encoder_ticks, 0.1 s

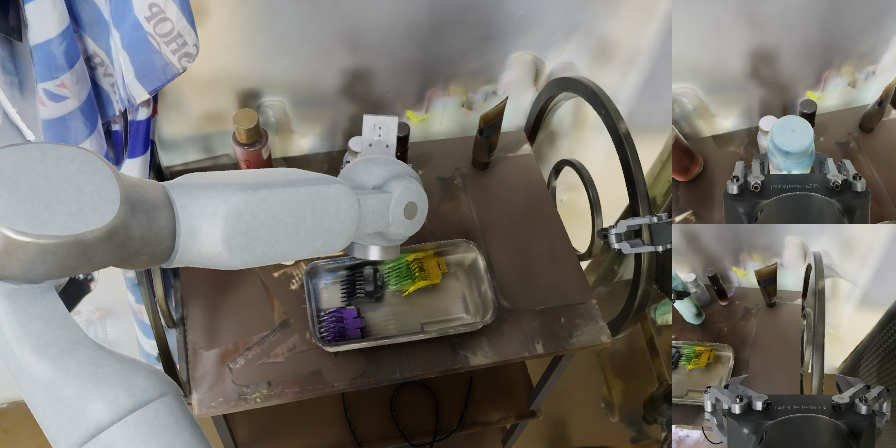R joints -105 -20 75 136 148 -28 57, 429 -226 227, 57 8 -82, 13 -99 -1, 102. L joints 139 59 -82 -103 -137 1 -45, 621 56 127, 69 -14 -71, -19 -98 0, 52. Camera -10 184 957, 55 -6 -84, -11 -99 0
854,1824,2900,3590,3728,1729,2697,102,3633,2721,1113,878,486,2056,1534,52

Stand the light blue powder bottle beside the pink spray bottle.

854,1824,2900,3590,3728,1729,2697,102,3633,2717,1111,873,469,2036,1504,41
